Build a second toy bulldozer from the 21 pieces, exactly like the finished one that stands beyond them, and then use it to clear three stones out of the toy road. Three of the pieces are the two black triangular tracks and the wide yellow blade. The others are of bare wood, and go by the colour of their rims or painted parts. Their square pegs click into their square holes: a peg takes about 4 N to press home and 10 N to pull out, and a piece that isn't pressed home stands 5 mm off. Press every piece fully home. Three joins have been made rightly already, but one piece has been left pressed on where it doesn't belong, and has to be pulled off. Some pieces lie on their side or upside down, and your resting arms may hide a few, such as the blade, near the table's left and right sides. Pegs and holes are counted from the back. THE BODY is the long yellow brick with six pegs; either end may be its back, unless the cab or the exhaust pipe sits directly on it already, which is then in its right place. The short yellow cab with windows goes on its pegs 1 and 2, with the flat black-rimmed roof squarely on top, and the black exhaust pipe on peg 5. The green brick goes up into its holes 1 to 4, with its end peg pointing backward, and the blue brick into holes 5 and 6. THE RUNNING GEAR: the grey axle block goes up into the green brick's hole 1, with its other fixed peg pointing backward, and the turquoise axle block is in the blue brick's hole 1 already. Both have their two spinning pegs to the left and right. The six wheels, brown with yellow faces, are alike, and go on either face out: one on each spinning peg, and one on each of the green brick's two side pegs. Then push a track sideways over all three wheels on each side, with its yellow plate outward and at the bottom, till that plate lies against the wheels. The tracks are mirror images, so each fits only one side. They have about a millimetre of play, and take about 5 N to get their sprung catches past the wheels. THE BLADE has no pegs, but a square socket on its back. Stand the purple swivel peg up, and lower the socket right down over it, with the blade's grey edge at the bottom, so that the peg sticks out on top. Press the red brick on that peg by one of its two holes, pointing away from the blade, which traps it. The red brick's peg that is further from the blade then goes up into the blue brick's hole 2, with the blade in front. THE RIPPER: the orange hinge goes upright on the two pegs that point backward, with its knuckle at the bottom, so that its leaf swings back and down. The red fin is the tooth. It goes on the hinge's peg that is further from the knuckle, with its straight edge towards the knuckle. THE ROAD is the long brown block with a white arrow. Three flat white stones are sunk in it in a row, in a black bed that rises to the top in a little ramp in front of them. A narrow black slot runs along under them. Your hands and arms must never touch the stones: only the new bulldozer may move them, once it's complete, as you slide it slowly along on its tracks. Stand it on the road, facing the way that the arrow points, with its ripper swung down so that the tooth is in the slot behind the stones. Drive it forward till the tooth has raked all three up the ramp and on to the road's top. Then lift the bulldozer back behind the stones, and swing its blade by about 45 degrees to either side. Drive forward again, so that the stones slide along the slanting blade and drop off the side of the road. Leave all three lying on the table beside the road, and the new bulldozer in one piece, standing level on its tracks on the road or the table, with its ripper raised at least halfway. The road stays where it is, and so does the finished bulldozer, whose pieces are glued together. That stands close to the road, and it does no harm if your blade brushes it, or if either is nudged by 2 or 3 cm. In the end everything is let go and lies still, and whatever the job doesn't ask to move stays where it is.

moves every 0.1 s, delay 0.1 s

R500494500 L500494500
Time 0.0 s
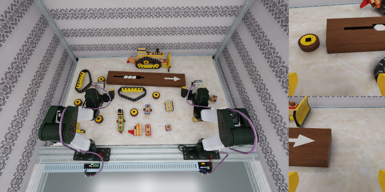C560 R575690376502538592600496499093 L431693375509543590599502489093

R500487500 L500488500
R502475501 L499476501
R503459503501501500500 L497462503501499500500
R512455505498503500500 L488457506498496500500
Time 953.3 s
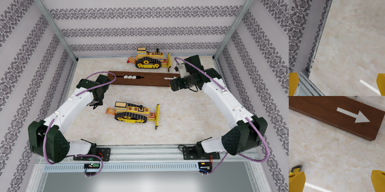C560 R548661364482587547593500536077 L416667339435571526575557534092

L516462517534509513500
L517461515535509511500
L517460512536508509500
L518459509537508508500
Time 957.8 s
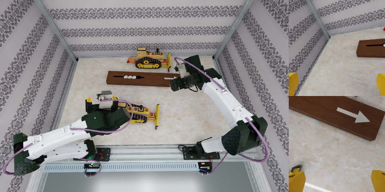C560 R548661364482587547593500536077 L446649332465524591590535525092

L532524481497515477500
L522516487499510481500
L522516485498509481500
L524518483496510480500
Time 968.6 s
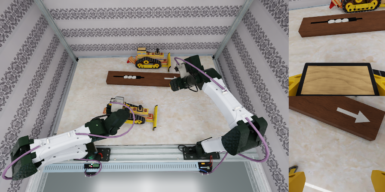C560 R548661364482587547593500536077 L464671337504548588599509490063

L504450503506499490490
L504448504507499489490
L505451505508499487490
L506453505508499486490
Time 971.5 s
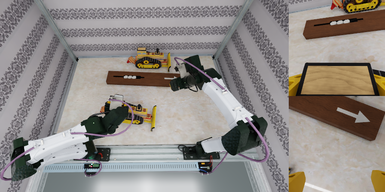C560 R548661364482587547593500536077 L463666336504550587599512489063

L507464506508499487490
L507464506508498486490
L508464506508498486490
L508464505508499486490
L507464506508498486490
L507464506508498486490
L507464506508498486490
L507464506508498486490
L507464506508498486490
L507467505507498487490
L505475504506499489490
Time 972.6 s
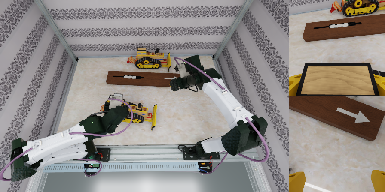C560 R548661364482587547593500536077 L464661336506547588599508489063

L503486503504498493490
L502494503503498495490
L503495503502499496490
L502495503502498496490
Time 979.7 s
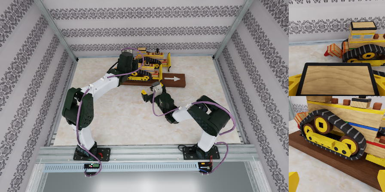C560 R507681370453515587588498548092 L473660409503545589600502496063

R496489503504501505500 L501499502
R496489503503501505500
R497490503503501505500
R496490503503501504500
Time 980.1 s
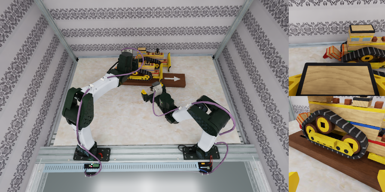C560 R507680370453515587588498548092 L473660409504543590600501495063

R497490503503501504500
R497490503503501504500
R496490503503501504500
R496490503503501504500
R496490503503501504500
R496490503503501504500
R497490503503501504500
R497492503503501504500
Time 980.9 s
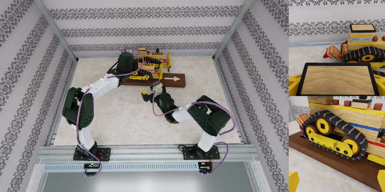C560 R506679370453513587588498548092 L473660409504543590600501495063

R498494502502501503500
R499497501
R499497501
R499497501
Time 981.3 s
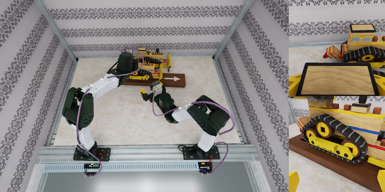C560 R506679371453512588588499547092 L473660409504543590600501495063

R499497501 L500502501
R499497501 L500505501501500498490
R499497501 L500507501
R499497501 L500509501500500497490
R498498500 L500507501500500497490
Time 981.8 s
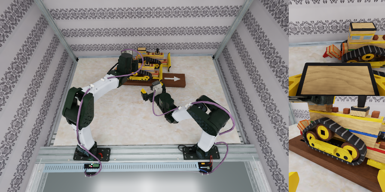C560 R506678371453512588588499547092 L473662409504543590600501495063

R498498501 L501502501501499497490
R499498501 L501498502502499497490
R499498501 L502495502502499497490
L502495501502499497490
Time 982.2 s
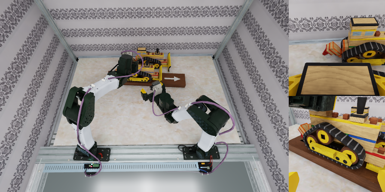C560 R506678371453512588588499547092 L473664409505544590600501495063

L501496501501499497490
L501497501
L501497500
L501497500
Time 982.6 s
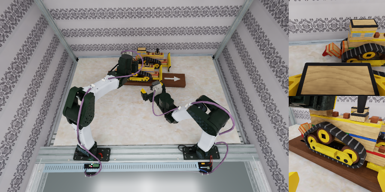C560 R506678371453511588588499547092 L473664409505543590600501495063

L501497500
L501497500
L501497500
L501497501
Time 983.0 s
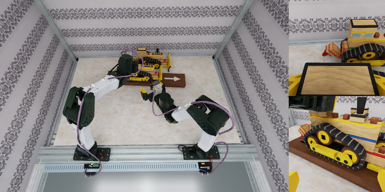C560 R506678371454511588588500547092 L473664409505543590600500495063

L501497501
L501497500
L501497500
L501497500
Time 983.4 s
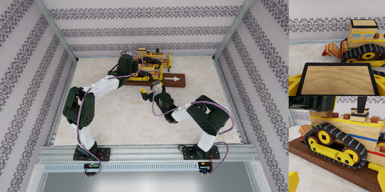C560 R506678371454511588588500547092 L473664409505543590600499495063

L501500501
L501503501
L501504501
L501507500
L501509500
L501508500
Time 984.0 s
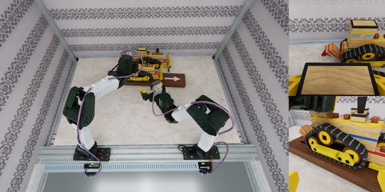C560 R506678371454511588588500547092 L473665409505543590600498496063

L502506501
L502503501
L501504500
L501503500
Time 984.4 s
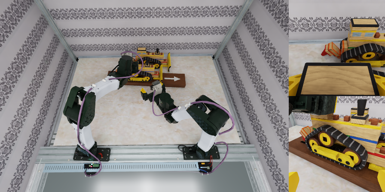C560 R506678371454511588588500547092 L473665409505542590600498496063

L501503500
L501503500
L501503500
L501504500
L501503500
L501503500
L501503499
L501503499
L501503499
L501503499
L501503499
L501503499
L501505499
L500507498
L500507498
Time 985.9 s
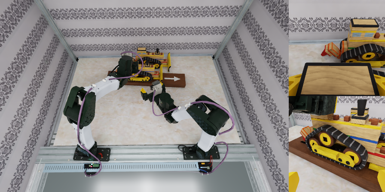C560 R506678371454511588588500547092 L473666409505542591600498496063

L500507498
L500507498
L500507498
L500507498
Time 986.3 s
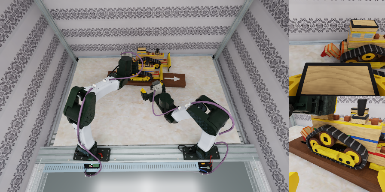C560 R506678371454511588588500547092 L473666410505541591600497496063

L500507498
L500507498
L500507498
L500507498
L500506498
L500506498
L500506498
L500506498
L499506498
L499506499
L499506499
L499506499
L499506499
L499506498
L499506498
L499506498
L499506498
L500506498
L499506498
L499506499
L499506499
L499506499
L499506498
L499506499
L500506498
L499506498
L499508497497501502490
L498509496497501502490
L499509496497501502490
L499509496497501502490
L499509496496501503490
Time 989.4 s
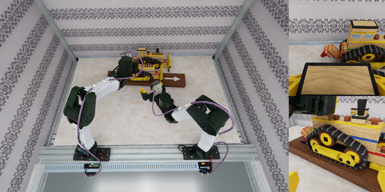C560 R506678371454511588588500547092 L473666410505540591600497496063

L499509496496501503490
L499509496496501503490
L499509496496501503490
L498509496496501503490
L499509496496501503490
L499509496496501503490
L499509496496501503490
L499509496496501503490
L499509496496501503490
L499509496496501503490
L498509496496501502490
L498509496496501502490
L499508496496501502490
L499509496496501502490
L499509496496501502490
L499508496496501502490
L499509496496501502490
L499508496496501502490
L499508496496501502490
L499509496496501502490
L499509496496501502490
L499509496496501502490
L499508496496501502490
L499509496496501502490
L499508496497501502490
L499508496497501502490
L499508496496501502490
L499508496496501502490
L499510495496501503490
L499512494495501504490
L499512494495501503490
L498512494495501503490
L498512494495501503490
L498512494495501503490
L498512494495501503490
L498512494495501503490
L498511494495501503490
L498511494495501503490
L498511494495501503490
L498511494495501503490
L498511494495501503490
L498511494495501503490
L498511494495501503490
L498511494495501503490
L498511494495500503490
L498511495496500503490
L498511495496500502490
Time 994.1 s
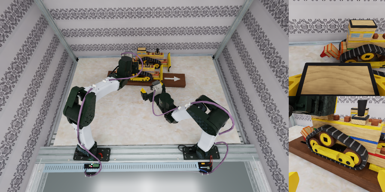C560 R506678371454511588588500547093 L473666409506540591600498494063

L497511496496500502490
L497511496496500502490
L497511496496500502490
L498511496496500502490
L499508496496500502490
L499505497496499502490
L499502497496499502490
L499499498497499501490
L499496499497499501490
L499493499
L499493499
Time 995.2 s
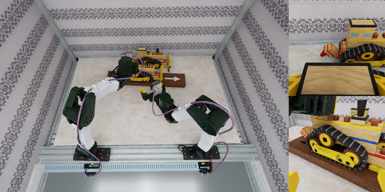C560 R506678371454511588588500547093 L473666409506541591600498494063

L499494499
L499494500
L499494500
L499493500
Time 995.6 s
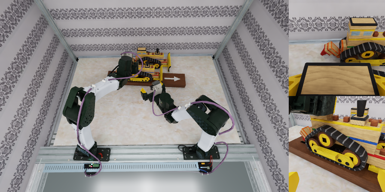C560 R506678371454511588588500547093 L473666409506542590600498494063

L499494500
L499494500
L499494500
L499494500
L499494500
L499494500
L499494500
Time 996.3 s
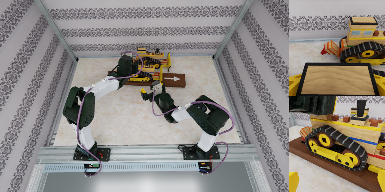C560 R506678371454511588588500547093 L473666409506544590600498495063

L500494501
L500494501
L500494501
L500493501
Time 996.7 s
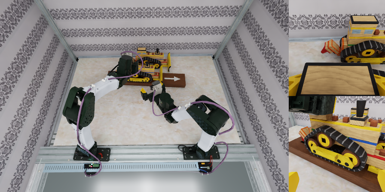C560 R506678371454511588588500547093 L473666408505545589600498495063

L500493501
L500493501
L500493501
L500493501
L500494501
L500494502
L501494502
L501494502
L501494502
L501494501
L501494502
L501494502
L501494502
L501494502
L501494502
L501494502
L501494502
L501494502
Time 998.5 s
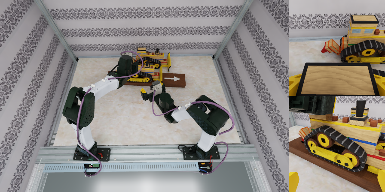C560 R506678371454511588588500547093 L473666408505545589600498495063

L501494502
L501494502
L501494502
L501496501
L500497500501500500490
L500498500501500500530
L501497500501500500530
L500497501501500500526
L501497501
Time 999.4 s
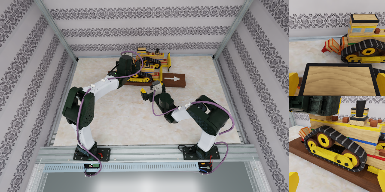C560 R506678371454511588588500547093 L473666408505546589600499495091

L501498502
L501498502
L501498502
L501498502
L501498501
L500495494
L500492487
L496487475
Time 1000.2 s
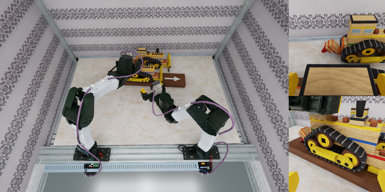C560 R506678371454511588588500547093 L473663407506545589600499494092

L492488464498500500500
L490498469496499501500
L482505471491500502500
L474513471486502503500
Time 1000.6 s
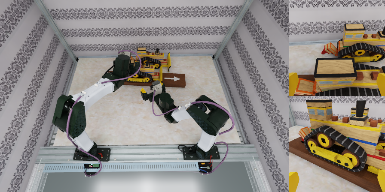C560 R506678371454511588588500547093 L472652398509542590600498491092

L471519469483504503500
L472524476479507502500
L473530484475508501500
L479538494472510500500
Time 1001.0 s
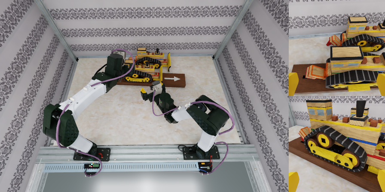C560 R506678371454511588588500547093 L464652390511554583599498488092

L486538501471511497500
L490541504471512494500
L490549503469512493500
L490551504468512491460
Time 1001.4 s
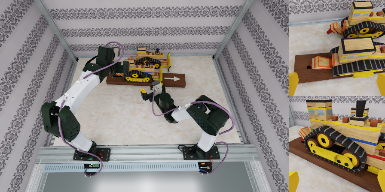C560 R506678371454511588588500547093 L458654393520569570598491481092

L491546508469511488460
L495545518473509488460
L497547524476507488460
L500546519479506490460
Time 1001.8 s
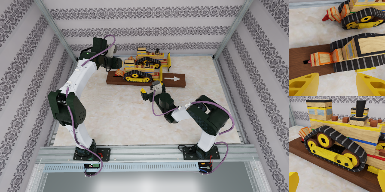C560 R506678371454511588588500547093 L455658400531578555595479477033

L500548515482505491476
L498547510484504492495
L497544510486503493500
L496543510487502494500
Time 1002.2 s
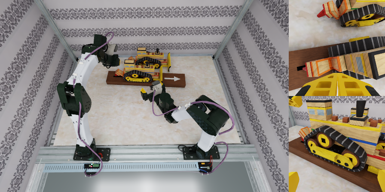C560 R506678371454511588588500547093 L455666407539581545592470475000

L496538506489501495500
L496538502490500496500
L497537499491500497500
L496539500492500497500
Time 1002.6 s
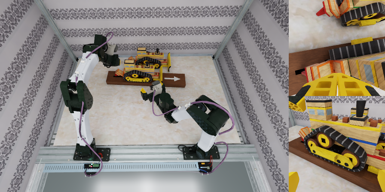C560 R506678371454511588588500547093 L455668408540581542591467475000

L496542500492500497500
L496544500492500497500
L496541502494500497500
L496537504495500497500
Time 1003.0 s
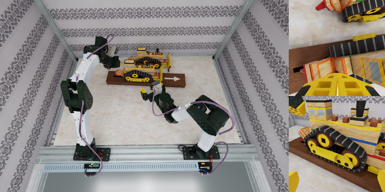C560 R506678371454511588588500547093 L455672407540582540591467476000

L496534504495500497500
L496530505495499497500
L496530504495499497500
L496530504495499497500
